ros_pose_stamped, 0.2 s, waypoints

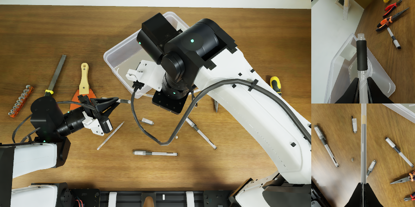R 247 -40 234, 7 8 -99, 92 -40 3, 3. L 274 110 142, 52 -84 -15, -62 -25 -74, 9. Camera 39 -1 747, 36 -1 -93, 1 -100 1
right_pose: {position: {x: 0.2466, y: -0.0403, z: 0.2343}, orientation: {x: -0.835, y: -0.548, z: -0.052, w: 0.013}}
right_gripper: {position: 0.0034}
left_pose: {position: {x: 0.2741, y: 0.1099, z: 0.1419}, orientation: {x: 0.451, y: -0.608, z: 0.651, w: 0.055}}
left_gripper: {position: 0.0090}

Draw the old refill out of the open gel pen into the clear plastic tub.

right_pose: {position: {x: 0.2910, y: -0.0430, z: 0.2290}, orientation: {x: -0.917, y: -0.381, z: -0.119, w: -0.006}}
right_gripper: {position: 0.0000}
left_pose: {position: {x: 0.2742, y: 0.1099, z: 0.1420}, orientation: {x: 0.451, y: -0.608, z: 0.651, w: 0.055}}
left_gripper: {position: 0.0000}
